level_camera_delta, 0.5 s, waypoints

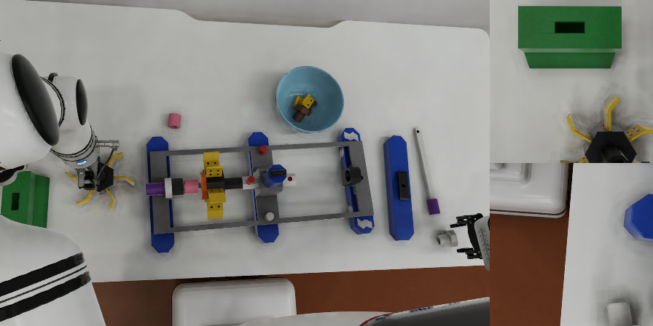R 617 844 59, -2 100 0, -18 0 98, 47. L -141 780 166, -2 100 0, -4 0 100, 35. Camera 892, 16 96 23, 99 -17 0

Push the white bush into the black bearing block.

R497522498500500500501 L500500500500500500501
